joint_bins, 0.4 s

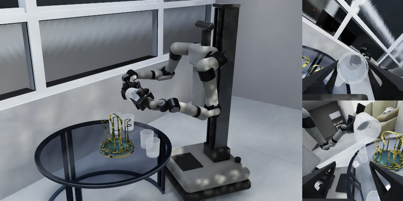R joints -1 42 -1 -115 31 29 -89, 406 -92 255, -18 97 -18, 93 11 -34, 90. L joints 17 9 13 -132 42 55 -56, 452 67 312, 41 -89 20, -77 -22 60, 71. Camera 948 1706 901, -32 -88 -34, -94 34 0

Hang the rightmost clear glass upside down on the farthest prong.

89 136 90 160 89 66 109 255 82 129 135 139 125 173 179 86
